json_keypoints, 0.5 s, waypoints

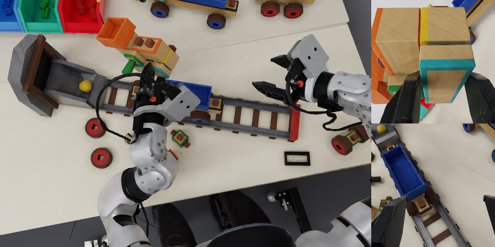R 345 -132 248, 57 62 -54, 66 -74 -14, 64. L 390 79 231, 95 -18 -25, -31 -49 -81, 31. Camera 138 62 822, 23 -4 -97, -17 -98 0
{"right": {"points": [276.4, -206.5, 313.2, 317.2, -101.6, 254.1, 372.4, -163.1, 242.2]}, "left": {"points": [276.5, 100.8, 261.5, 382.5, 66.3, 210.1, 398.5, 91.3, 251.7]}}

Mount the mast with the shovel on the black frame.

{"right": {"points": [282.3, -189.4, 309.4, 316.3, -82.4, 249.7, 376.6, -139.9, 240.0]}, "left": {"points": [289.8, 147.1, 275.8, 393.8, 114.5, 224.6, 401.8, 129.4, 235.3]}}
